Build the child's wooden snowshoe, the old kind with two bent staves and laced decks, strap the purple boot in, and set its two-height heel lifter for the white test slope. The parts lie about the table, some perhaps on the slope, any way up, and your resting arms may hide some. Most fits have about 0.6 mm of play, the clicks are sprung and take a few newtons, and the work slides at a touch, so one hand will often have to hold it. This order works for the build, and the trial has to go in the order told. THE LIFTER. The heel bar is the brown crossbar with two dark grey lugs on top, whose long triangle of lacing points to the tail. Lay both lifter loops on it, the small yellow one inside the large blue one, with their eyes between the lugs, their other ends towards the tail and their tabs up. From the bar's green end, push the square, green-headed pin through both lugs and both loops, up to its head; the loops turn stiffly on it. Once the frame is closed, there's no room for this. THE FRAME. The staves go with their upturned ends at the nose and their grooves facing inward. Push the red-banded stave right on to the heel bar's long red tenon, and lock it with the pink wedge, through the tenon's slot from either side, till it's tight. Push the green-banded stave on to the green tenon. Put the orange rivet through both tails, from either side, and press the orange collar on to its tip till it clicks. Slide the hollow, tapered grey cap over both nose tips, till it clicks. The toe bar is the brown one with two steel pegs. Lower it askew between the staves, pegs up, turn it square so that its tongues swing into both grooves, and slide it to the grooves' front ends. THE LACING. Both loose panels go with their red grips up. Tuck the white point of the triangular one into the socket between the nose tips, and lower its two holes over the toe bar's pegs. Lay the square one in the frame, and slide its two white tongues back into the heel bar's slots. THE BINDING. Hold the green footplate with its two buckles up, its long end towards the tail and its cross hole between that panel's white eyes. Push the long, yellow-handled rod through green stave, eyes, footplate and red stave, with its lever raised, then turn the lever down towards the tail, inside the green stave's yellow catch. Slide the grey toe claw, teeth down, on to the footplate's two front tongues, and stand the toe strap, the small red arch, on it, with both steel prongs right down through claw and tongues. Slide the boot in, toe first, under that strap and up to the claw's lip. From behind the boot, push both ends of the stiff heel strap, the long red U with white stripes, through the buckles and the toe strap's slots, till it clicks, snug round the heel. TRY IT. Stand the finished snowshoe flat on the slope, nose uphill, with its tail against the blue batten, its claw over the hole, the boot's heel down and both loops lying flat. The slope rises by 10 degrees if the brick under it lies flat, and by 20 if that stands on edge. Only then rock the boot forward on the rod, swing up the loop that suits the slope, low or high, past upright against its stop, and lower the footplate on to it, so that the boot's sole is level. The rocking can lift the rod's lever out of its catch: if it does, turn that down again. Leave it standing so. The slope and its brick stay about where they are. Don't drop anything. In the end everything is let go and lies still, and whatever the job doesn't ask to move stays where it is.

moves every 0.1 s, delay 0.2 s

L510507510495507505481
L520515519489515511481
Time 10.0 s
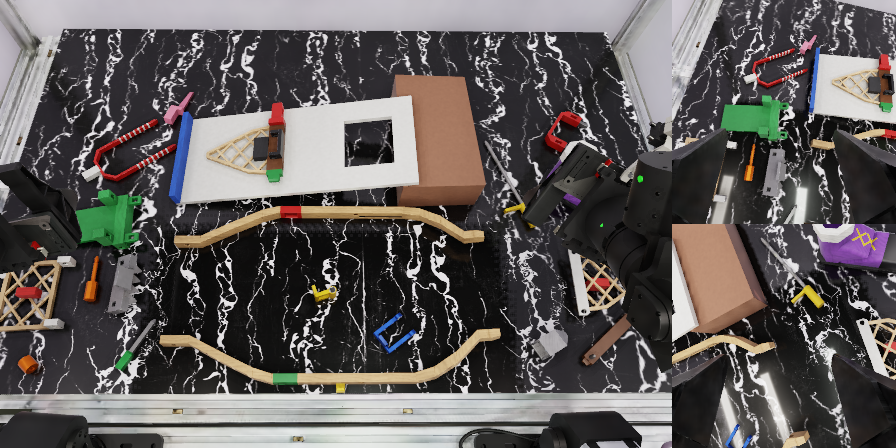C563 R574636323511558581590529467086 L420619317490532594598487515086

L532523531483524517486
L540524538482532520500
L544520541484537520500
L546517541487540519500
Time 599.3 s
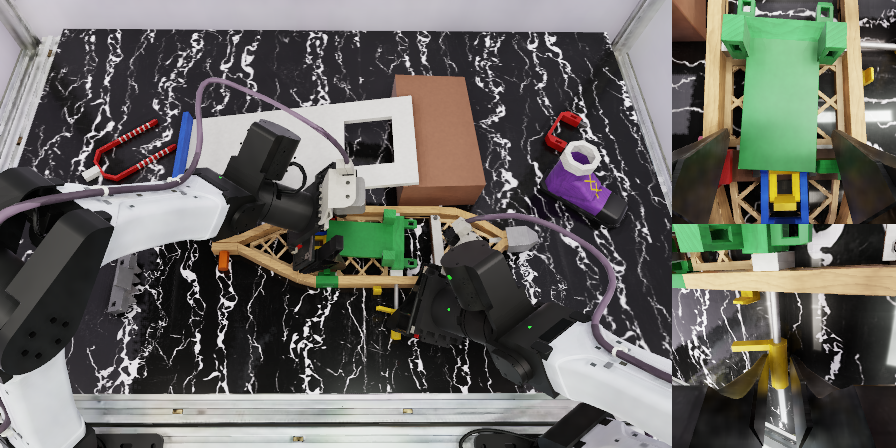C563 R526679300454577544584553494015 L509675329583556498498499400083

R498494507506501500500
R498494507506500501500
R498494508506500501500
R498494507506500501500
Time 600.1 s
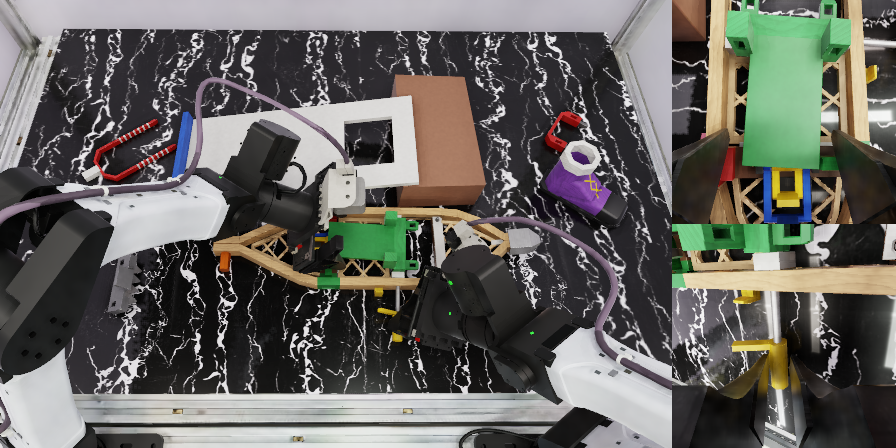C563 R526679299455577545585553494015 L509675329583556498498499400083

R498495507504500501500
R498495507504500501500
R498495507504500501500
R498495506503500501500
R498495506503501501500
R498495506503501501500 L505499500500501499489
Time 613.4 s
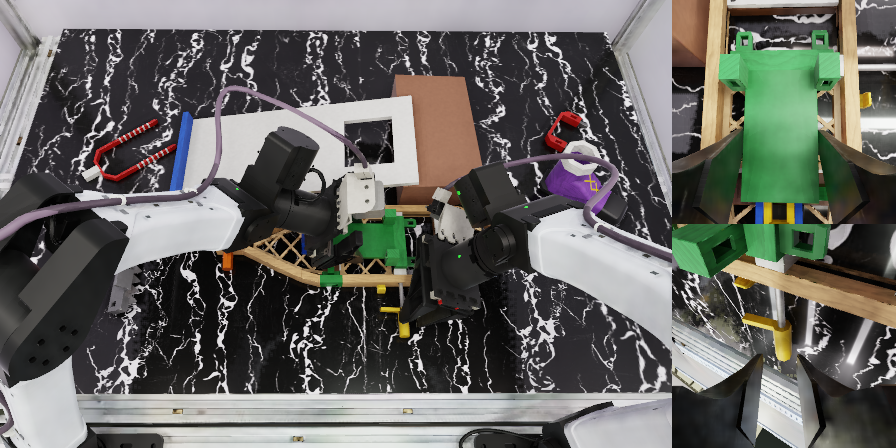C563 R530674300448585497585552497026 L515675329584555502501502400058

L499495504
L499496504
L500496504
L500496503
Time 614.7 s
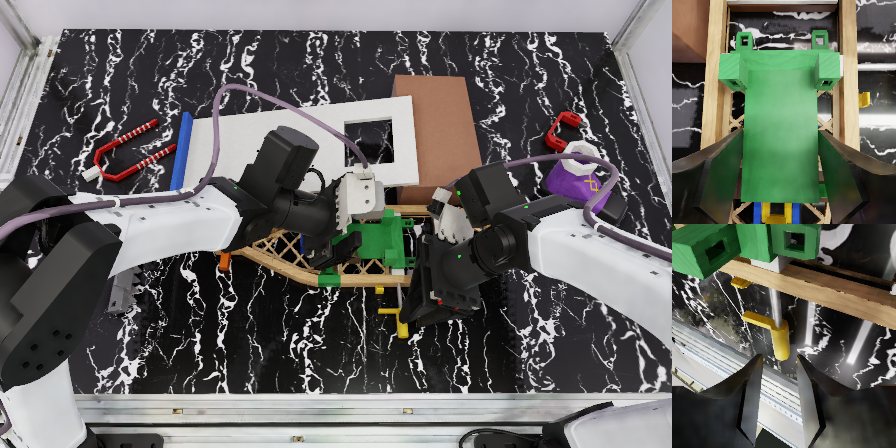C563 R530674300448585497585552497026 L514674329583556503502503400058

L502497501
L502497501
L502497501
L502497501
L503497502
L504498502501502498490
L504497502
L504498502
L504498502
L504498502
L504498502
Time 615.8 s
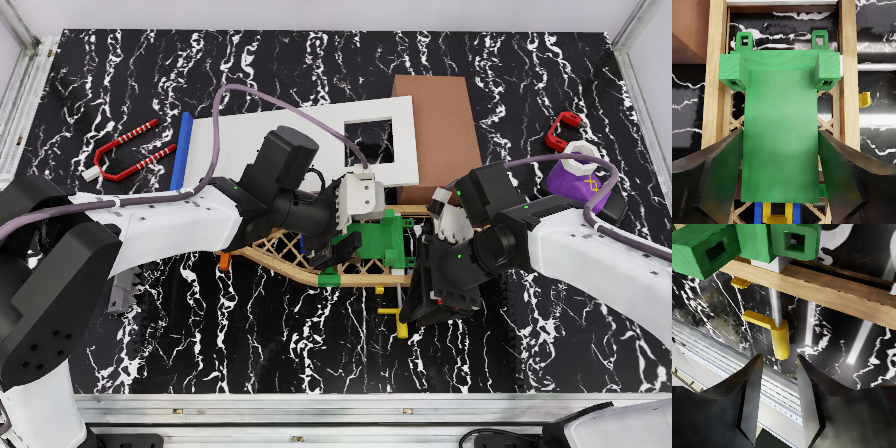C563 R530674300448585497585552497026 L514674329583556503501503400058

L504498502
L504498502
L503499502
L503500501
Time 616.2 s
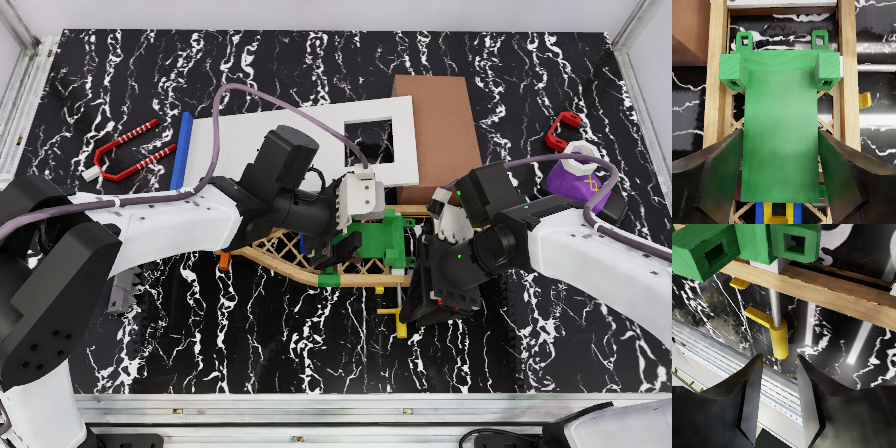C563 R530674300448585497585552497026 L514674329583555502500504400058

L502501501
L501502500
hold
hold
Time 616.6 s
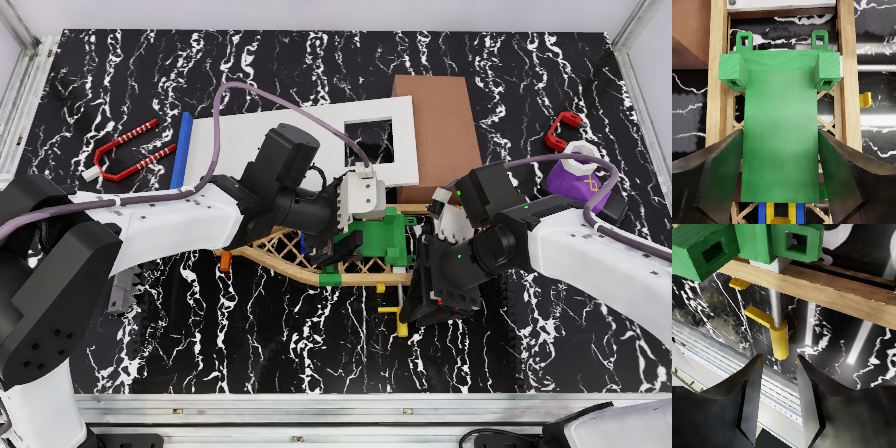C563 R530674300448585497585552497026 L515673329583555502500504400058

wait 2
R498504502500500503500
R496507503501499504500
R495508503501499505500
R495511501500498505500
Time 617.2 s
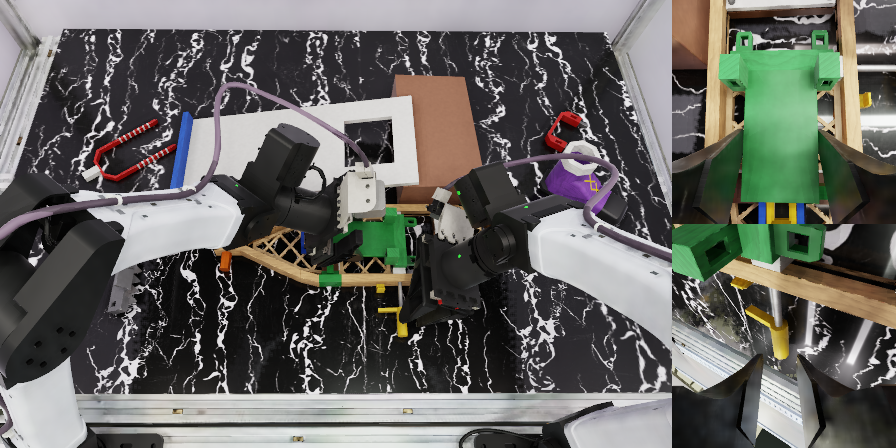C563 R530674301447585499585553497026 L515674329584555502500504400058

R495514498498498505500
R496515497498497505500
R495514496498498504500
R495512496498498503500
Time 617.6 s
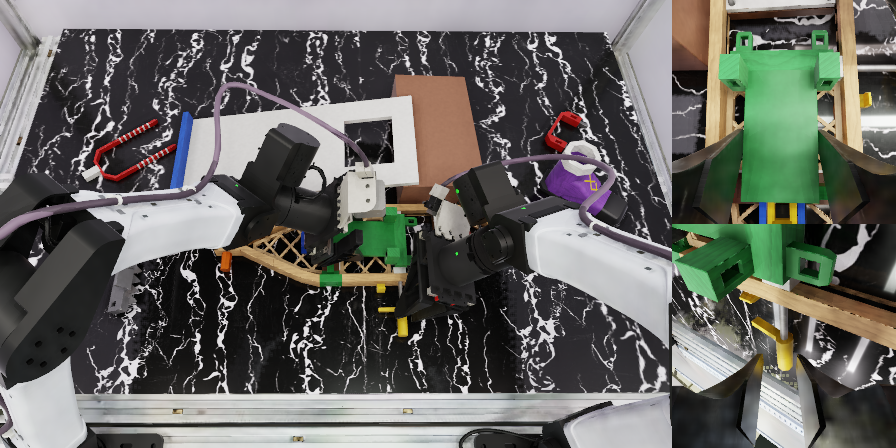C563 R528676302444583500583556499026 L515673329584555502500504400058

R496510496498498503500
R497509495498498502500
R498508494497498502500
R498507492497498502500
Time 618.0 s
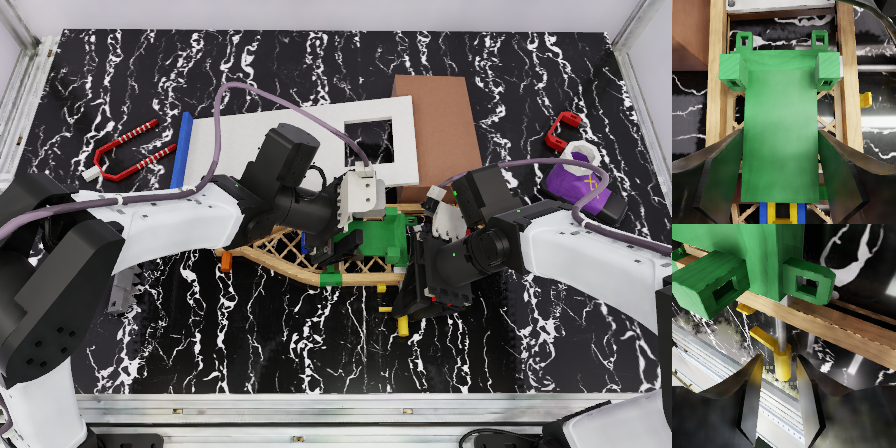C563 R528678303443582501582557500026 L515673329584554502500504400058

R498507492497498502500
R498507492497498502500
R499506493497499501500
R499503496
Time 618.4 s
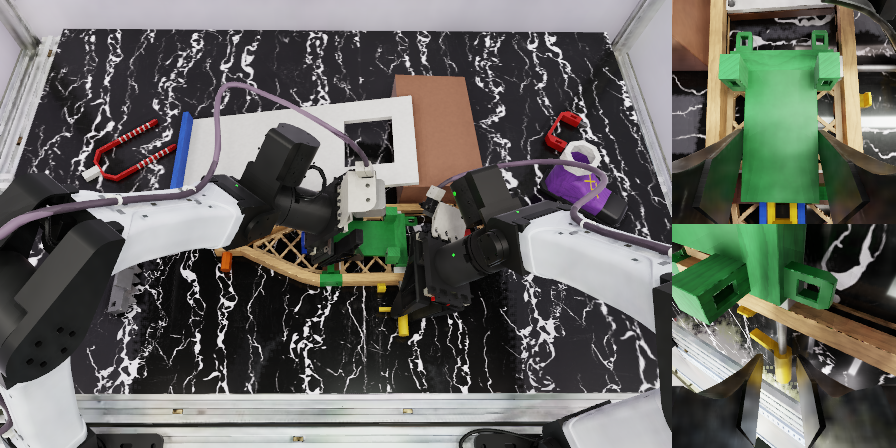C563 R527678302443582500582557499026 L515673329584554502500504400058

hold
hold
hold
hold
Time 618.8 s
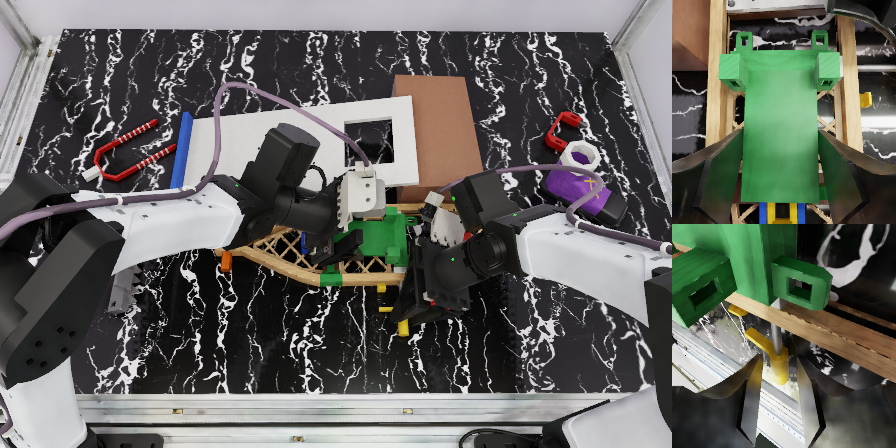C563 R527679302442581498581558499026 L515673329584554502500504400058

R501500500500500500495
R501500500500500500495
R500500500500500500493
R500500499500499500493
R500500499500500500493
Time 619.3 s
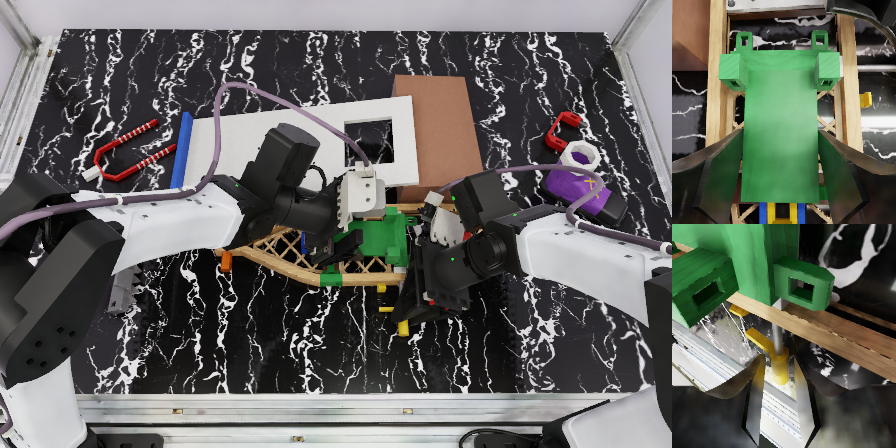C563 R527679302442581498581558499021 L515673329584554502500504400058

R500500500500500500493
R500500500499500500494
R500500500499500500495
R500500500499500500495
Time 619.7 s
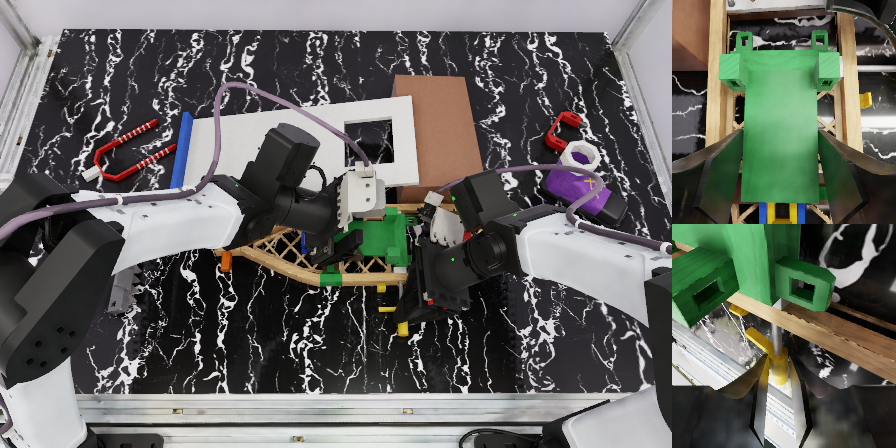C563 R527679301442581498581558500015 L515673329584554502500504400058

R500500499499500500506
hold
hold
hold
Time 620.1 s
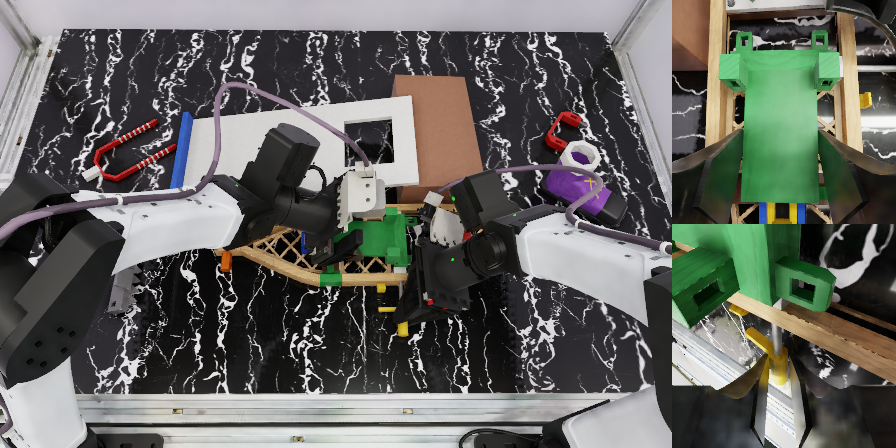C563 R527679301442581498581558500015 L515673329584554502500504400058

R500499503501500500500 L500501497499501501490
R499498506502501500500 L501501494498501501490
R499498509504501500500 L501501495
R499497512505501500500 L500501496
R499497515506501500500 L499501497
R498496518506501500500 L499501497
R498496520506501500500 L499501497
R499496522507501500500 L499501497
R499496524507501500500 L499501497
R499495526508502500500 L500501497
R499495528508502500500 L500501497
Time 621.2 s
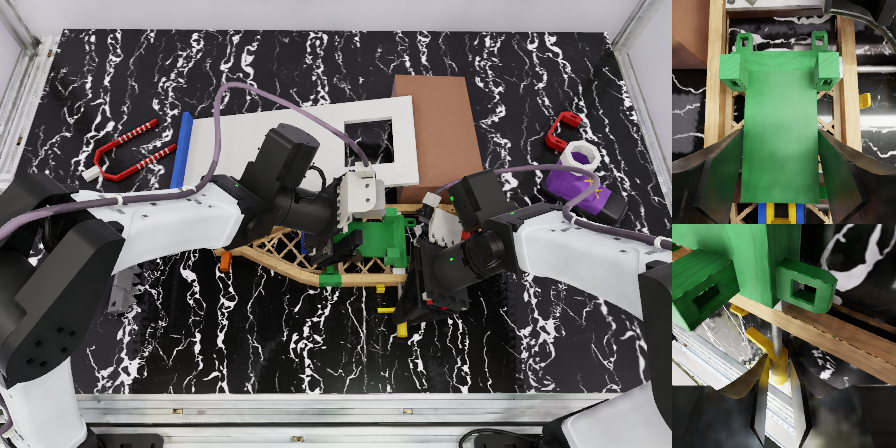C563 R527680301441581496581559499015 L515674329584555502500503400058

R500495530509502500500 L500501497
R500495532509503500500 L500500497
R500495533510503500500 L500500497
R500495533510503499500 L500500497
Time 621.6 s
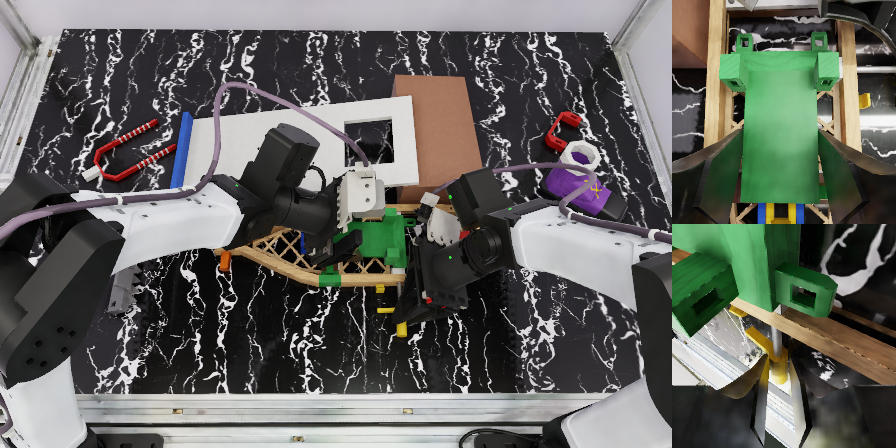C563 R527680301441580493581559499015 L515674329584555502500503400058

R500495533510503499500 L500500497
R500495532510503499500 L500500497
R500495531510504499500 L500500498
R500495530511504499500 L500500498
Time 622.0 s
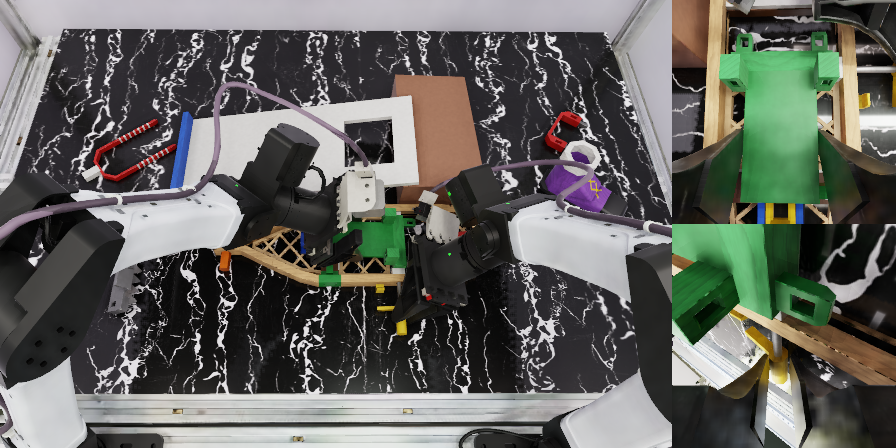C563 R527680302441580492581559499015 L515674329583555502500503400058

R500495529511504499500 L500500498
R500495528510504499500 L500500498
R500496525509503500500
R499497512505502500500
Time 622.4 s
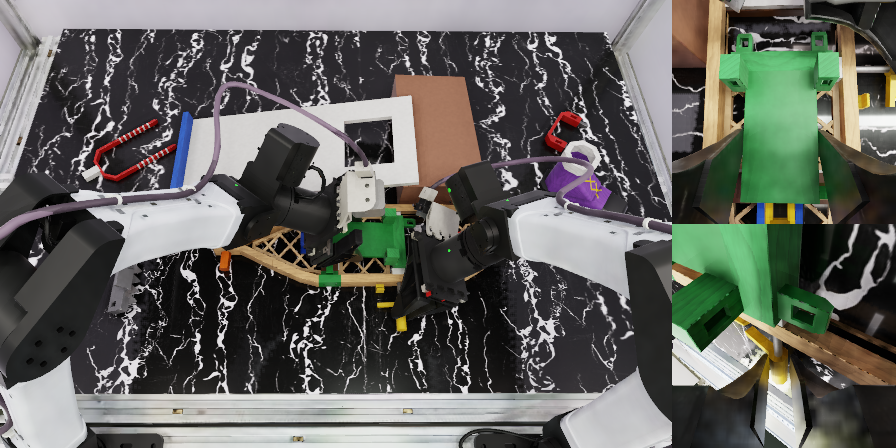C563 R527679307442581497581558500015 L515674329584555501500502400058

R498498504 L500501498
R499498504 L500501498
R499498504 L500501498
R499498504
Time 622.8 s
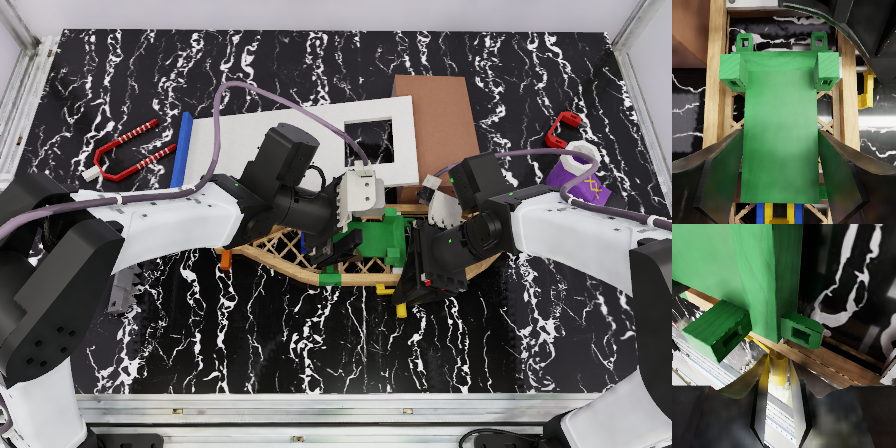C563 R527679308442581499581558500015 L515674329584555501500502400058

R499499503502500500514 L500500501501500500514
R500500501501500500513 L500500504501499500512
R500499500500500500511 L500500504502499500511
R502502496 L499500508503497501500
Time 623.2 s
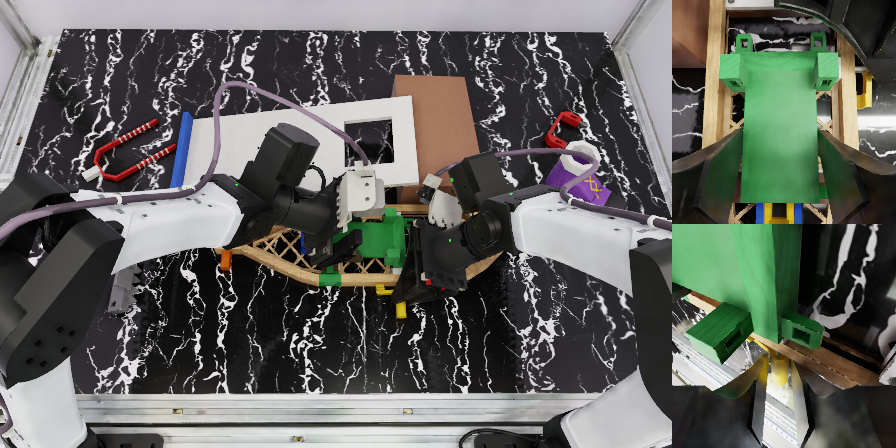C563 R526678310441581501581559500026 L515674328584554499499501400070

R506497496 L490495508503497501500
R510492496 L482489508503497501500
R510489495498499489500 L468483507503497502500
R509488492497499479500 L455479506504496503500
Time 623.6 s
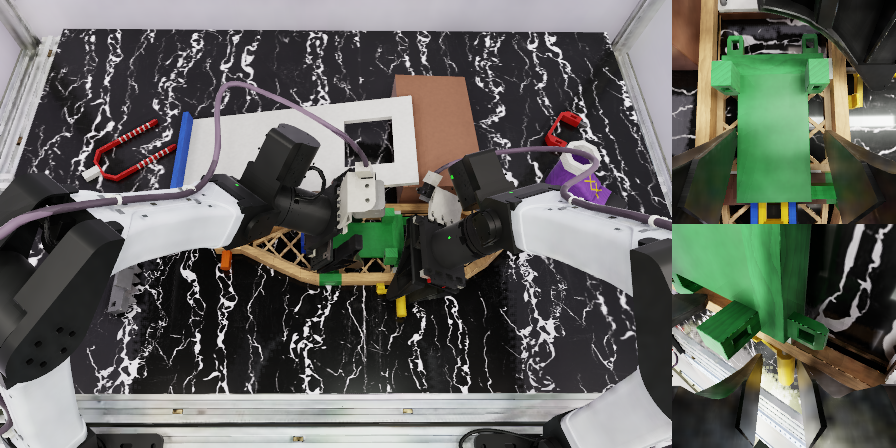C563 R527678310441581501581559499027 L515673328584554499499501400070

R504490486497499467500 L436488500505493512500
R502496476496500459500 L423500498507488521500
R505501468497503455500 L415512494507487529500
R513504466499506452500 L409519494507486535500
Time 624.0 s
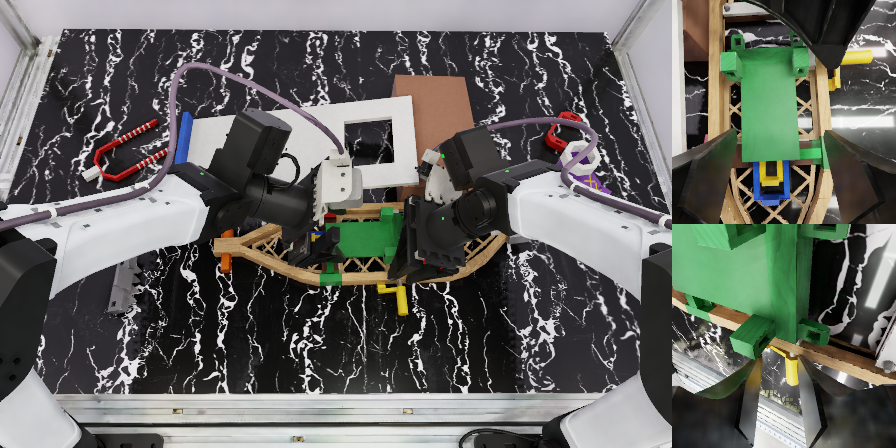C563 R525673317458590510591541503028 L504662325584555501500502400070

R521508467501507456500 L403523495506486539500
R525510470502507460500 L399525494504487541500
R529511473499506470500 L396525491502490543500
R529510476496504477500 L395523489501493544500
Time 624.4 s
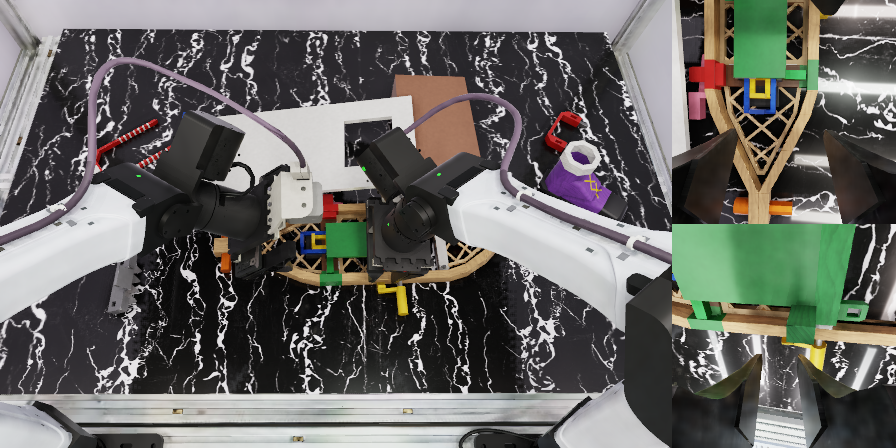C563 R520671314489597521599510502028 L483660321568572510507508401070

R527508478493502483500 L394522486498496545500
R523508477492500486500 L393518484496499545500
R521508476491499488500 L396515484494501543500
R520508475490498489500 L400511484493504542500
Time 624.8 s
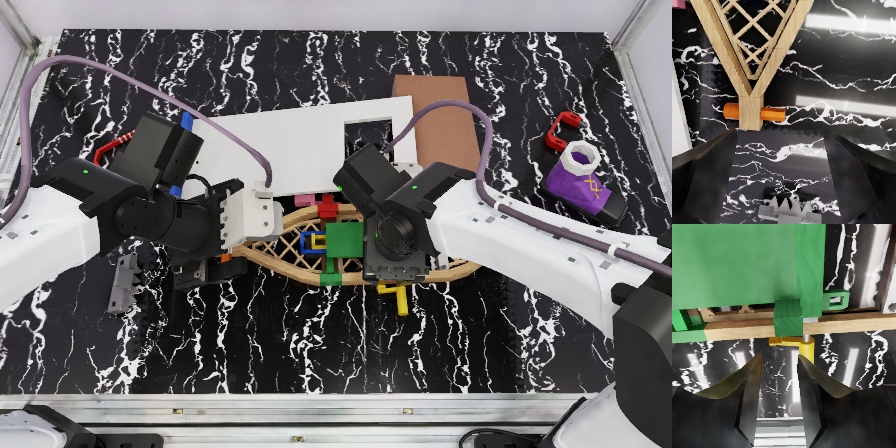C563 R522672314500597525600500497028 L460663316542590512509508401070

R519508476491498490500 L414506487494505536500
R516507478491498491500 L426503490495506532500
R513505482493498493500 L446501495497505524500
R511504486494499495500 L460501499499504519500
